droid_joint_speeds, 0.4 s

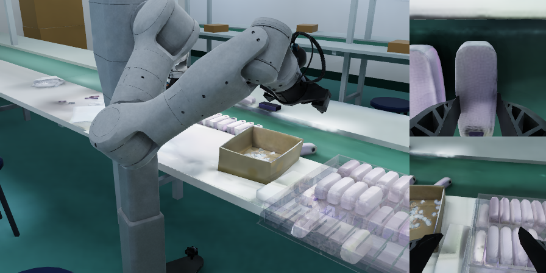R joints -132 -63 168 -130 15 48 83, 252 -403 287, 74 30 -60, 38 -92 1, 82. L joints -20 -27 72 -76 48 -32 -7, 392 503 15, 17 5 -99, -28 96 0, 34. Camera -390 -1051 557, 46 81 -36, 87 -50 0

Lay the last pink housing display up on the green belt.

[0.00, 0.00, 0.00, 0.00, 0.00, 0.00, 0.00, 0.00, 0.01, -0.01, 0.00, 0.01, -0.01, -0.01, 0.00, 0.45]
